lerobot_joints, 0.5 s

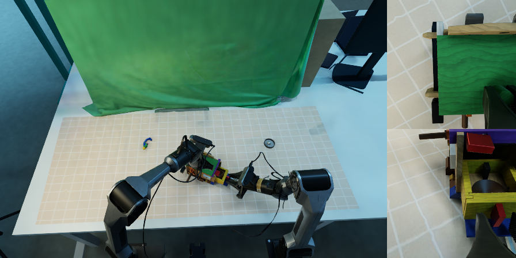R joints 2 110 -24 -64 -58 9, 287 -118 36, 41 78 -47, 89 -46 0, 27. L joints -46 106 -83 6 55 -18, 326 22 109, 24 -13 -96, -45 -89 1, 14. Camera -112 33 1027, 56 0 -83, -2 -100 -2
{"right_j1.pos": 2.5, "right_j2.pos": 110.4, "right_j3.pos": -24.4, "right_j4.pos": -64.4, "right_j5.pos": -58.1, "right_j6.pos": 8.7, "right_grip.pos": 27, "left_j1.pos": -45.8, "left_j2.pos": 106.5, "left_j3.pos": -83.2, "left_j4.pos": 5.9, "left_j5.pos": 55.0, "left_j6.pos": -18.1, "left_grip.pos": 14}

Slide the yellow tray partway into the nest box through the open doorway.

{"right_j1.pos": 3.0, "right_j2.pos": 111.4, "right_j3.pos": -25.1, "right_j4.pos": -64.0, "right_j5.pos": -58.3, "right_j6.pos": 8.2, "right_grip.pos": 26, "left_j1.pos": -45.8, "left_j2.pos": 106.5, "left_j3.pos": -83.2, "left_j4.pos": 5.9, "left_j5.pos": 55.0, "left_j6.pos": -18.1, "left_grip.pos": 0}
